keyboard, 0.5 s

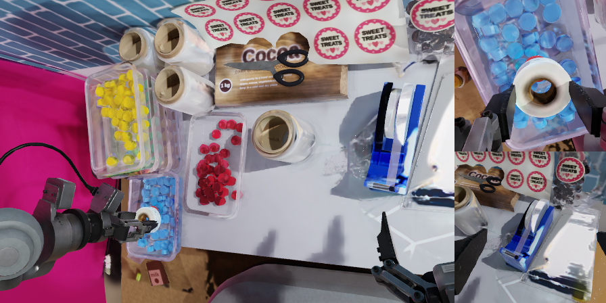R 11 457 -17, -21 61 76, 97 3 24, 100. L -513 636 -70, 0 100 0, 96 0 -29, 47. Camera 701, -45 89 9, 89 45 0

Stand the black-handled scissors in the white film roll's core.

R> x1 L> a1 f1 w1 z33
